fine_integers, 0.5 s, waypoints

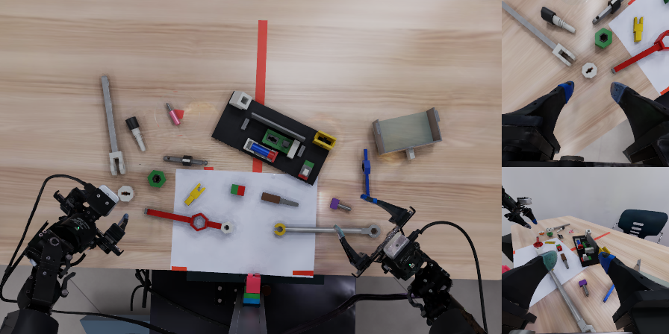R 220 -168 130, 63 77 -3, 77 -63 -1, 69. L 213 293 65, 42 -31 -85, -64 -77 -4, 61. Camera 222 20 1209, 7 0 -100, 4 -100 0
22043,-16752,13029,-17262,-8086,-16677,6895,21295,29327,6520,27059,-9935,7870,6057

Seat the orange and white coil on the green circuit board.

22035,-16738,13022,-17269,-8107,-16683,6995,21356,29671,6036,26389,-11067,7099,6220
